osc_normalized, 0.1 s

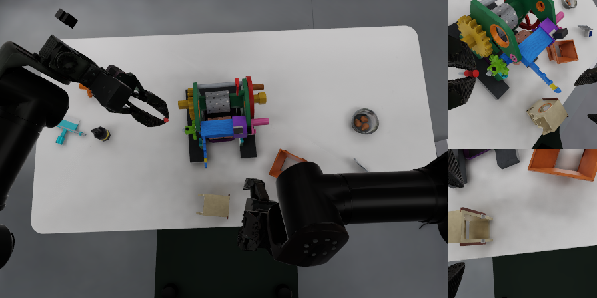R 262 -40 111, 13 23 -96, -98 16 -10, 95. L 481 141 178, -23 -53 -81, -78 60 -17, 10. Camera 284 -8 867, 17 1 -99, -3 -100 -1

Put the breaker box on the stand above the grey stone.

[0.009, 0.027, -0.050, 0.018, 0.029, 0.030, -1.00, -0.004, -0.030, 0.025, -0.046, 0.076, 0.065, 1.00]
